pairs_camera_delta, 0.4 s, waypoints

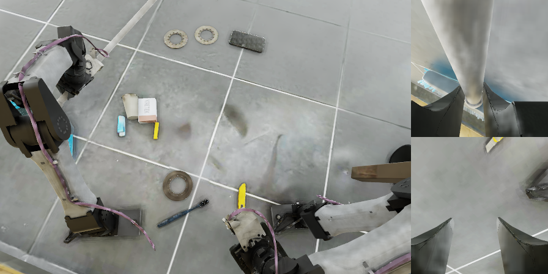R 130 304 555, -17 11 98, 82 -54 20, 52. L -490 -152 768, -51 21 83, 74 60 30, 21. Camera 737, 2 -32 -95

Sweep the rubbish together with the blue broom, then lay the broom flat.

R: position x=+0 y=+0 z=+0 rotation rx=+0.0 ry=+0.0 rz=-0.1 grip=+1 | L: position x=-2 y=+21 z=+14 rotation rx=-4.2 ry=-1.8 rz=+1.1 grip=-21
